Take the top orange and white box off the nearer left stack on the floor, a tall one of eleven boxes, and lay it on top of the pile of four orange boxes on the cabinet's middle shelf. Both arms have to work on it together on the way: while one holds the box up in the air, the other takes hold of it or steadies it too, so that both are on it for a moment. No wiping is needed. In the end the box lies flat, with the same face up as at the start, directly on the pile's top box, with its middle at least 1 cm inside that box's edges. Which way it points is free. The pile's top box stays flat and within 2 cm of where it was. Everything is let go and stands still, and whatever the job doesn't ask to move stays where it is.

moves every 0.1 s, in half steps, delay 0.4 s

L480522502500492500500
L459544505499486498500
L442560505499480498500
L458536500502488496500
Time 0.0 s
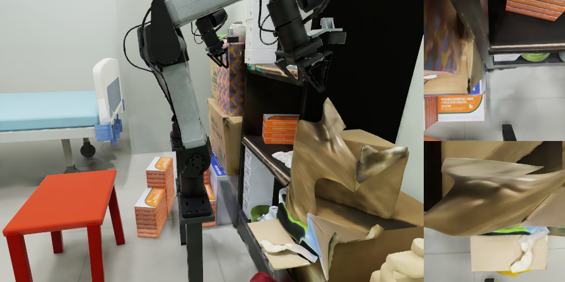C520 R554524402544590508517501401098 L508520535546588510518502402098

L465534503501490494494
L463540510499488496494
L449558514499482498500
L466538504500492497500
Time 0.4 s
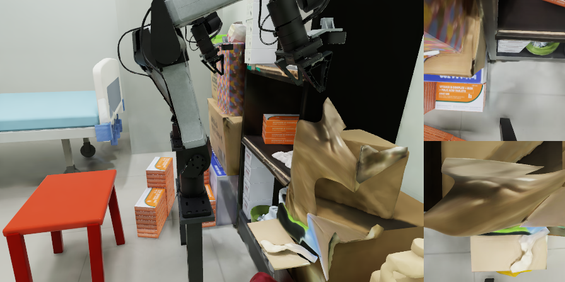C520 R554524402544590508517501401098 L501528535543589514527502404098

L467534506500496497500
L464538511499494496500
L448554517496488498500
L469536505
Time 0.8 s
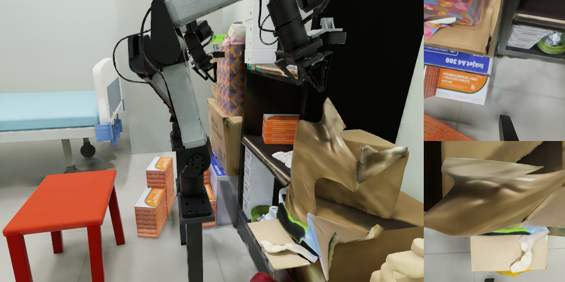C520 R554524402544590508517501401098 L494535537542589519538502407093

L475534506499504498492
L470536509499502498492
L454550521497490500495
L470534514
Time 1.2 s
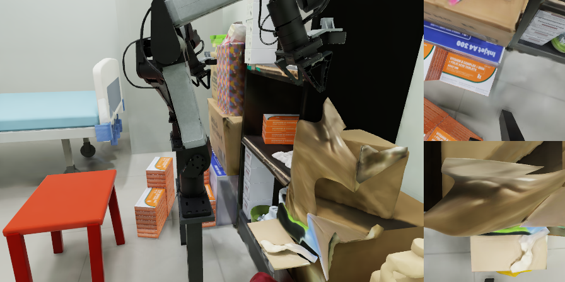C520 R554524402544590508517501401098 L485543542538590524551501414093

L474532519499500498500
L470534527497498500500
L455546537494488502500
L470534527496494501500
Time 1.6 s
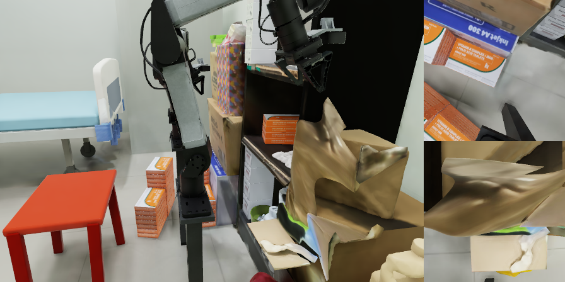C520 R554524402544590508517501401098 L478549544535590525558500418085

L468534530498494501492
L460536534498488504492
L449548539496482505500
L464536528496488505500
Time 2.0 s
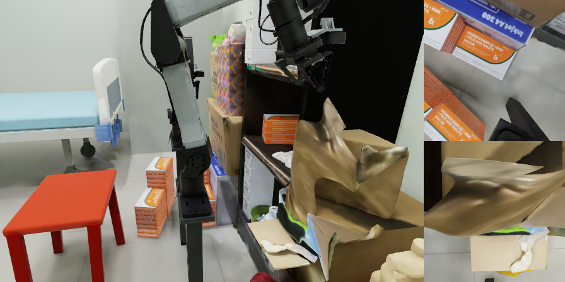C520 R554524402544590508517501401098 L472555549531592525564499423085

L462534532497488507495
L458538537496486505500
L447548543495478506500
L460538531493484505500
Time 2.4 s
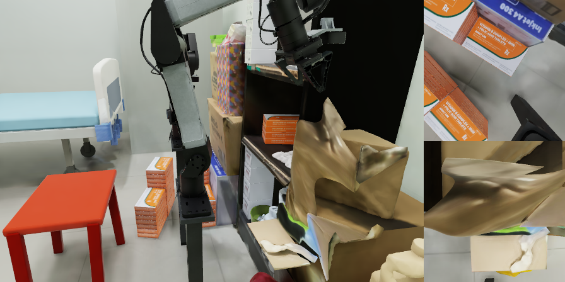C520 R554524402544590508517501401098 L465561554528593525569499428077

L461538535495482506500
L459538542495480506500
L452550549492474506500
L463538534492480503500
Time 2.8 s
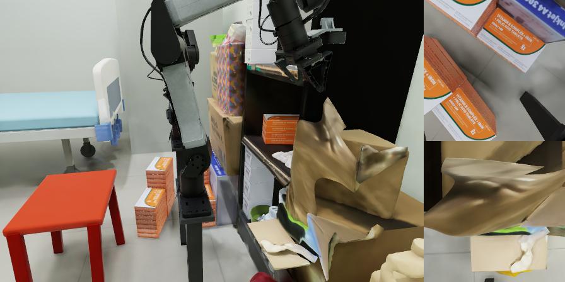C520 R554524402544590508517501401098 L458569561523594524575499434073

L464534538493478505493
L461536542493476505493
L455548554489474505500
L464530546495478506500
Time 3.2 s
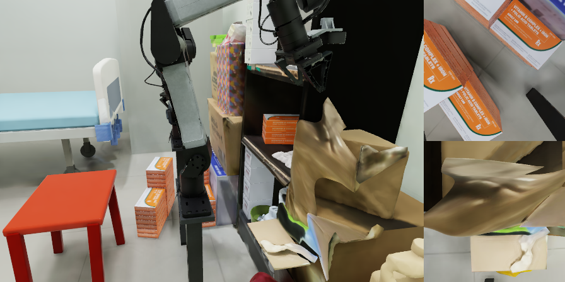C520 R554524402544590508517501401098 L452576568518596522580499440073

L461524552497478507500
L462526557497478507500
L456540566492474506500
L469530547493480505500
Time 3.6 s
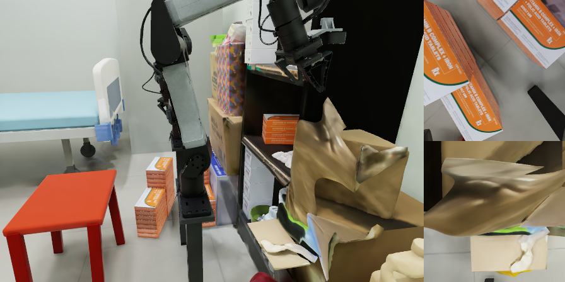C520 R554524402544590508517501401098 L447584574514597517586496448066

L469530547493478505494
L468532552492478506494
L462544564489476505500
L473534544491482504500
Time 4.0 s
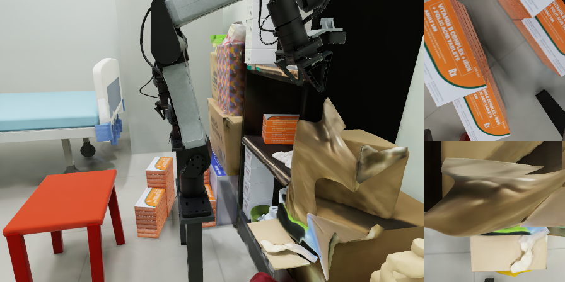C520 R554524402544590508517501401098 L441590582510598515590498457066

L476536539491482504500
L476540539491480504500
L471556553488478504500
L480544534490482503500
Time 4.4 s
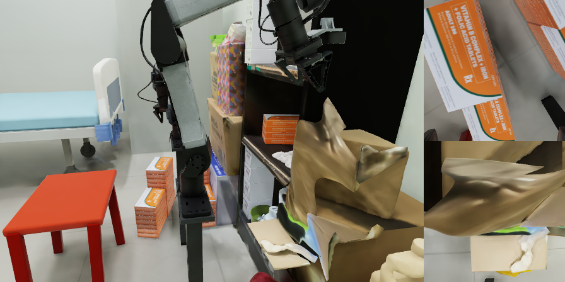C520 R554524402544590508517501401098 L436597590506599512594498466061

L483546532491484504495
L483550532491484504495
L478566545490482503500
L484552529491486501500
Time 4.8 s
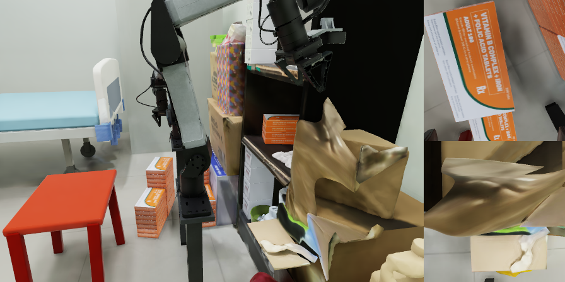C520 R554524402544590508517501401098 L432605598503600508596499473061

L488554521491486501500
L489558523491486501500
L486570532491486501500
L492560520493488500500
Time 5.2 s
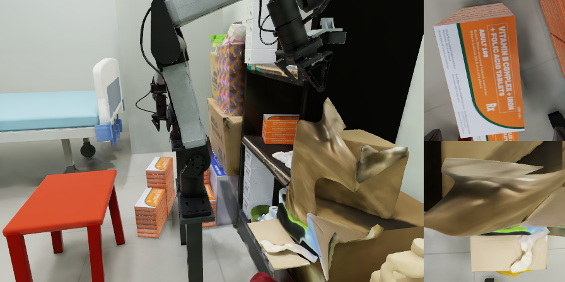C520 R554524402544590508517501401098 L428613604501600505598500480056

L499550508493492500500
L499540508493492500500
L498540514496494501500
L500540510494494499500
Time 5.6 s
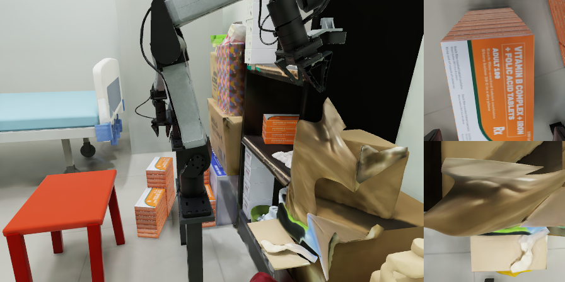C520 R554524402544590508517501401098 L426623609500600503599500485056

L503536500493494500500
L503528500494496499500
L503526500494496499500
L503524500494496499500
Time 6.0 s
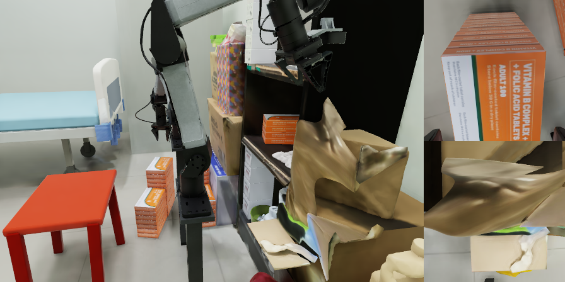C520 R554524402544590508517501401098 L425629611500600502599501488056

L503524500494496499500
L503526498493496500500
L505520497493496500500
L505516494494496499500
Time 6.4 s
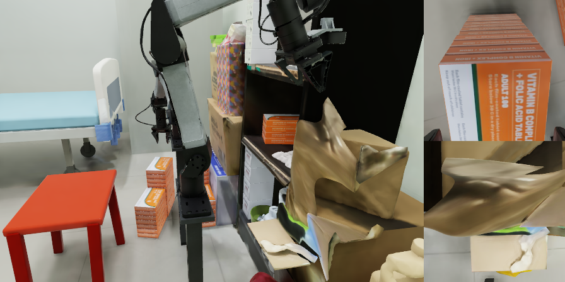C520 R554524402544590508517501401098 L424633612499600501599501489056

L507510493493498497500
L506508491493498497500
L507508490493498497500
L506510488493498497500
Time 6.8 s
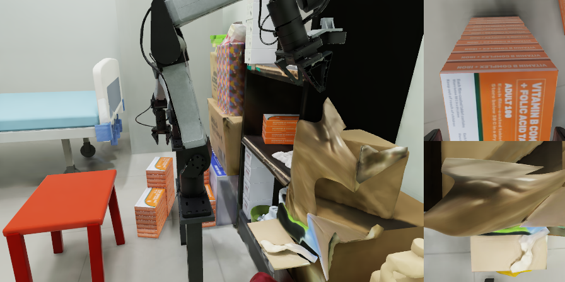C520 R554524402544590508517501401098 L424635613499600501599501489056

L508510487493498497500
L506506488493498497500
L504502492
L503498498
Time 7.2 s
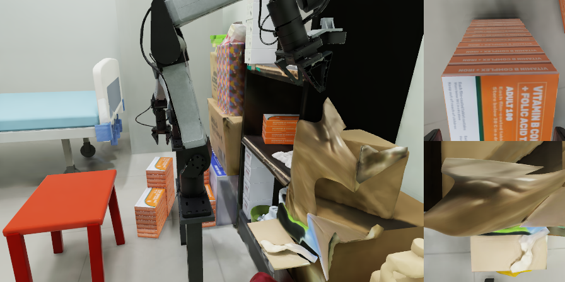C520 R554524402544590508517501401098 L424635614499600502599501490056

hold
hold
hold
hold
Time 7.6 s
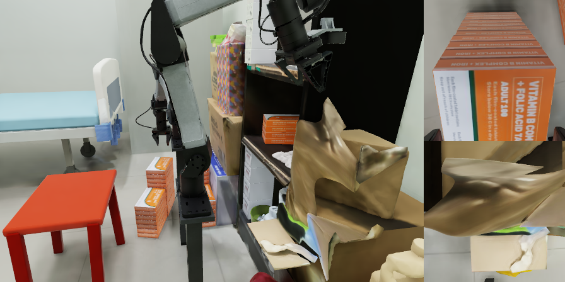C520 R554524402544590508517501401098 L425636612500600499600500491056

hold
L503524518500500500507
L506548535500500500507
L506550533
L509558530
L509558533
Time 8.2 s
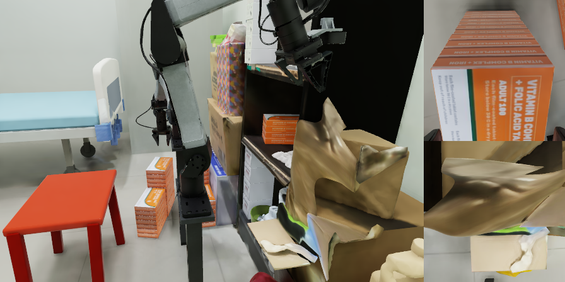C520 R554524402544590508517500401098 L425636612500600498600500491056

L504546536
L504548522
L503550508
L500544503
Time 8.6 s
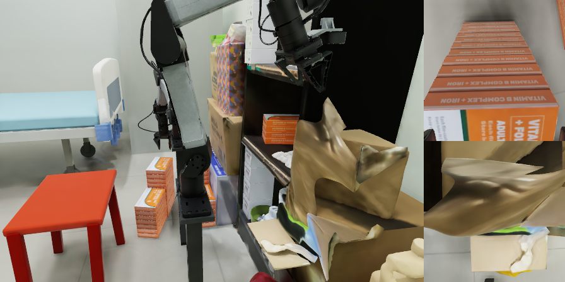C520 R554524402544590508517500401098 L426645618500600498600500490063

L499538496
L498522480
L491510474
L480506465504494502500
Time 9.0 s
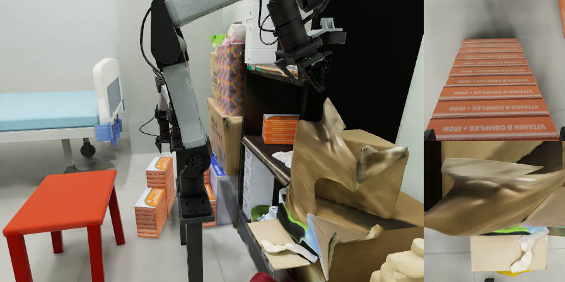C520 R554524402544590508517500401098 L426653622500600499600500490063

L471494469505488504500
L453480487511484505500
L449472490511480505500
L447470491512480506500
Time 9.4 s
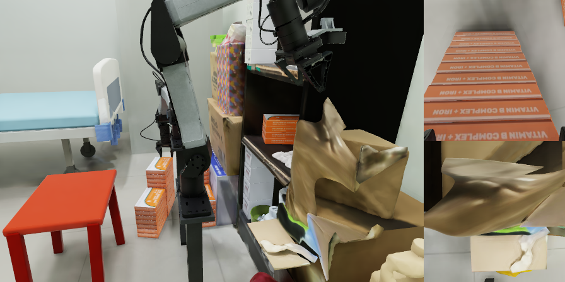C520 R554524402544590508517500401098 L428658619501600496600499491063

L449472487511480505500
L455474485509480506500
L455474485509480506500
L461474491508484504500
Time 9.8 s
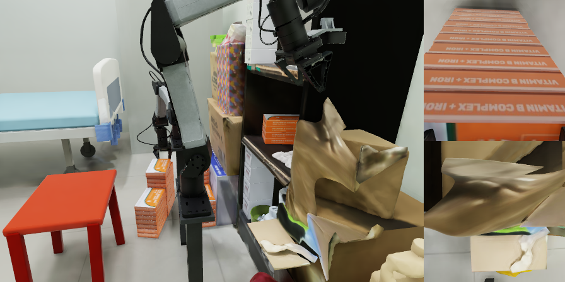C520 R554524402544590508517500401098 L424661610502600494600498498063

L467474494508486504500
L471470508508492504500
L479466515508494504500
L480454524508496504500
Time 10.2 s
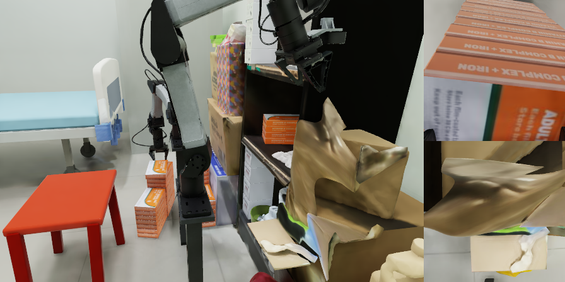C520 R554524402544590508517500401098 L420661606502600495600499507063

L480440531508498504500
L471410508510498490500
L463388482514498478500
L458398451514496465500
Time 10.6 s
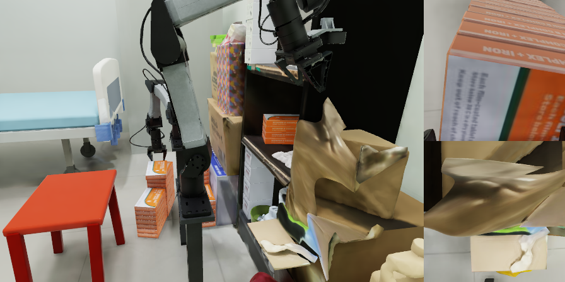C520 R554524402544590508517500401098 L418661604502600495599499512063

L463422431515500460500
L487456440512504465500
L507470434511510460505
L508468435514510458505
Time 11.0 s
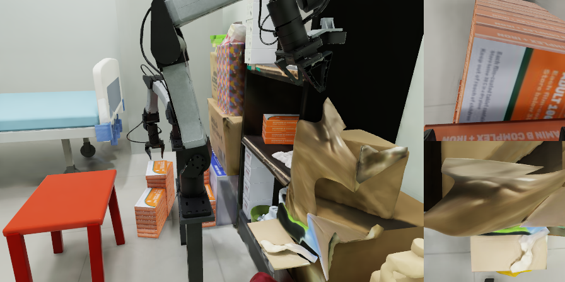C520 R554524402544590508517500401098 L416654604505600497599495514063

L506468449514510465500
L497470438515506462500
L497472431517508458500
L504476448516508464500
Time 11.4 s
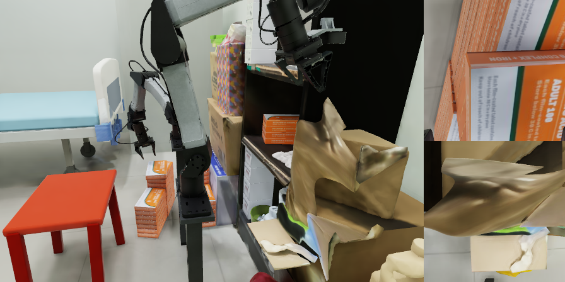C520 R554524402544590508517500401098 L408646592524597503595476518066

L510490441515506460506
L519500434513508453506
L527512431515508445508
L529516427517506441505
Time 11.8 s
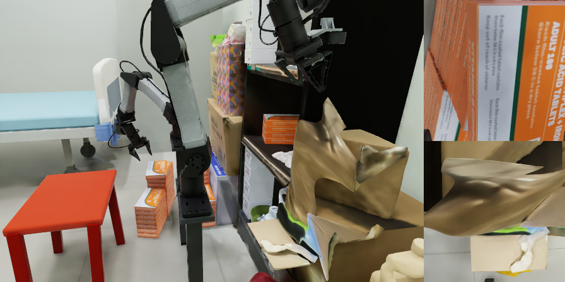C520 R554524402544590508517500401098 L404643582539592508590461517067

L534502448513504453500
L540496456513504456506
L539490465514504458506
L528496470515502460500
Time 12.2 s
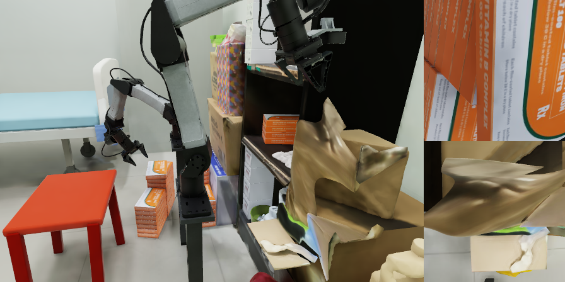C520 R554524402544590508517500401098 L401646573554583512582444514076

L529492472510500466500
L532486470508500467505
L531480478508500470505
L524484483509500471500
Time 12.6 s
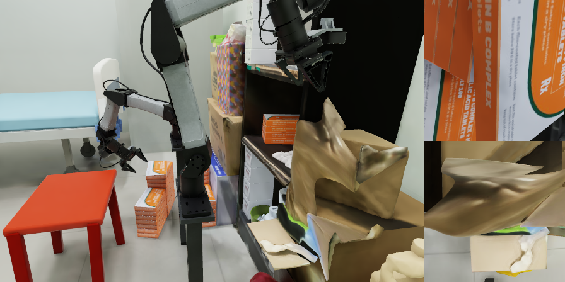C520 R554524402544590508517500401098 L402650566567572515572431511082

L526486481509500471500
L526486479506498471500
L525484480506498471500
L525482480507498473500
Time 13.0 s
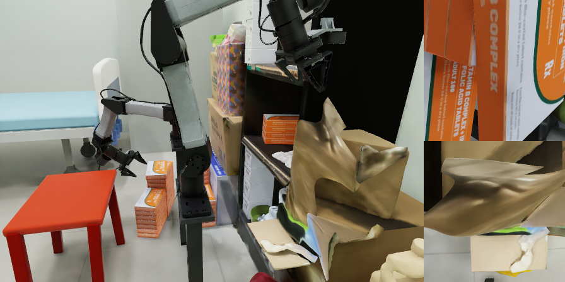C520 R554524402544590508517500401098 L403652563574565517565424509087

L524478485507498475500
L525474490505498479500
L521472495504498482500
L519474499504498485500
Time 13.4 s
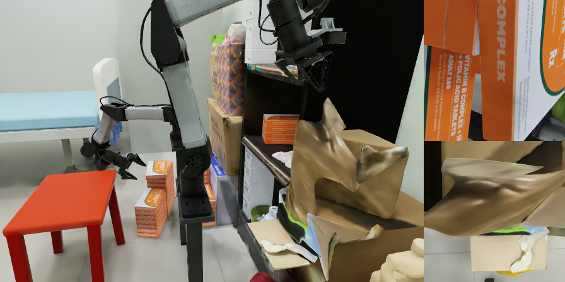C520 R554524402544590508517500401098 L403654560578560518560420507087

L517476500505498487500
L516478498505498487500
L514482500503498488500
L510486497501498492500
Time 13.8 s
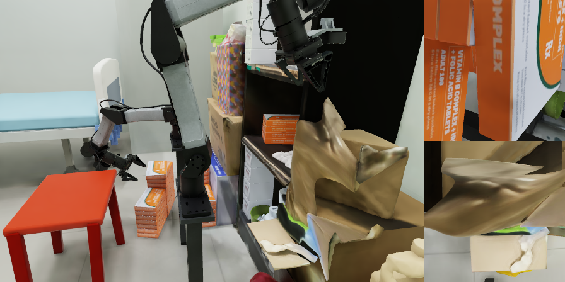C520 R554524402544590508517500401098 L404654559580557518556418507087

L506494498
L503498498
hold
hold
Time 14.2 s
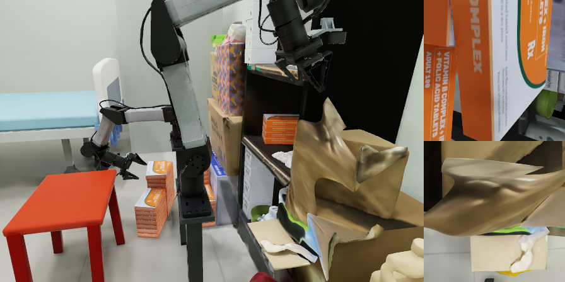C520 R554524402544590508517500401098 L406652559583553519553415505087

hold
hold
hold
hold
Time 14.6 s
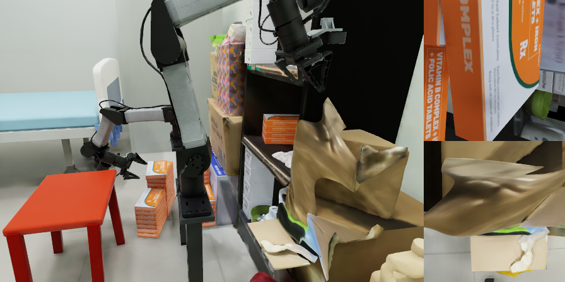C520 R554524402544590508517500401098 L406651559584551520551414506087

hold
R471506504507504495500 L512512506500498497500
R443512506513508491500 L529522509501496494500
R439510507515508490500 L531524510501496494500
R433500513521512485493 L545534512500496493500
R435502519528514485493 L549542517
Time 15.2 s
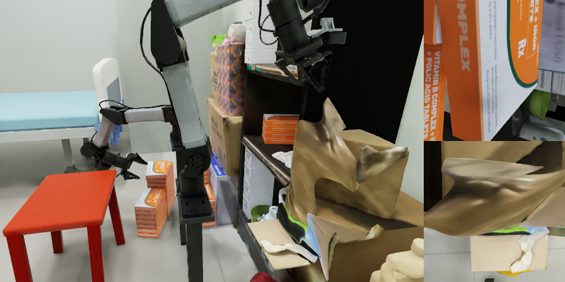C520 R554524402544590508517501401098 L407651558584551520551414506087

R452510519526510491495 L538536519502498499500
R453506527529512492500 L541540520
R454506535533512494500 L542542521
R450512540538514498495 L540538518
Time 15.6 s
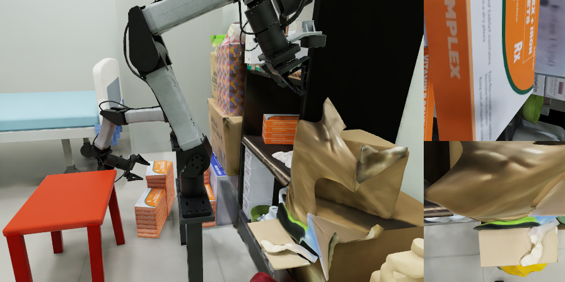C520 R544526403549587511513505401094 L411653559586547522547412507087

R453506544542516500495 L527532517
R464504550542516504495 L507522517501498509473
R472506554543516509500 L501512512500496507472
R479508557544516513500 L497494510501498504479
